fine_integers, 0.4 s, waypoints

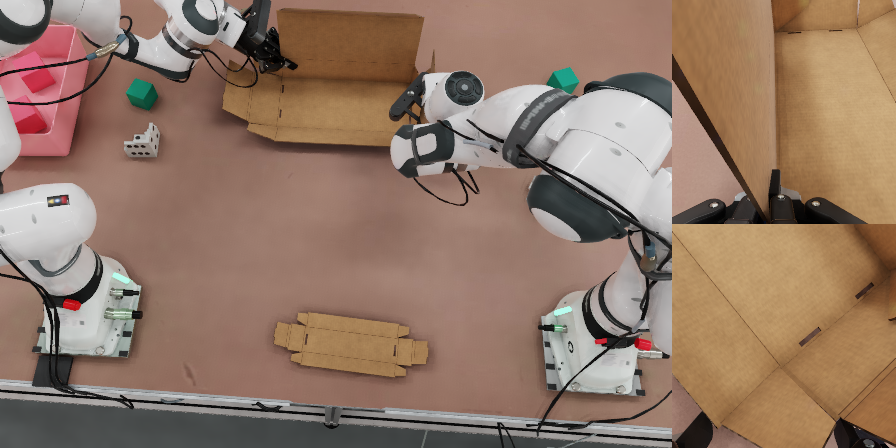R 425 -173 33, 31 6 -95, 78 -59 22, 89. L 603 160 50, 0 -76 -65, -100 2 -3, 4. Camera -302 3 1166, 39 1 -92, 7 -100 2
42504,-17269,3282,26792,13841,4638,8879,60261,16024,5042,16880,-17405,8045,411

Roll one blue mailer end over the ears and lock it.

42426,-17366,3124,26828,13827,4579,8880,59524,15391,4479,16509,-17379,7976,0
